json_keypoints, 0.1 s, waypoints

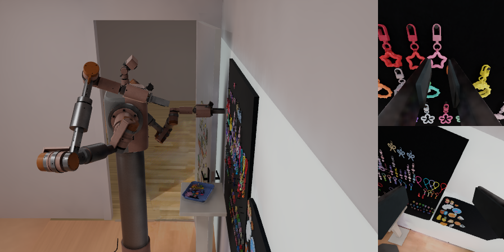R 173 -486 1822, 94 -1 -35, 9 -96 27, 78. L 552 128 1582, 99 -14 -1, -14 -99 0, 20. Camera 102 -1767 2194, 12 93 -34, 99 -13 0
{"right": {"points": [60.7, -485.1, 1863.1, 168.8, -439.2, 1808.2, 177.8, -533.1, 1835.0]}, "left": {"points": [433.2, 145.1, 1583.1, 549.1, 108.4, 1581.6, 554.8, 147.8, 1581.6]}}

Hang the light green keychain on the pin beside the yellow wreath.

{"right": {"points": [60.5, -485.5, 1862.6, 168.7, -439.6, 1807.8, 177.7, -533.5, 1834.6]}, "left": {"points": [440.6, 174.0, 1637.5, 556.7, 137.9, 1638.0, 562.2, 176.1, 1637.8]}}
